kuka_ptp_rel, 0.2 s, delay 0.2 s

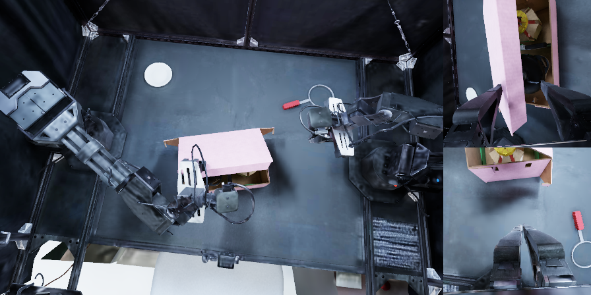R joints -14 -33 44 13 54 -30, 27 -201 167, -6 43 -90, 99 17 1, 0. L joints -34 12 1 37 86 -46, -109 81 181, 56 -23 -79, -83 -15 -54, 60. Camera -243 30 897, 29 2 -96, 10 -99 1

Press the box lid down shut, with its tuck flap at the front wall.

R: PTP_REL {A1 -0.16, A2 -0.14, A3 0.02, A4 0.05, A5 0.15, A6 -0.15}
L: PTP_REL {A1 0.37, A2 0.07, A3 2.10, A4 -1.24, A5 -4.19, A6 -1.51}
L: GRIP(60.2)
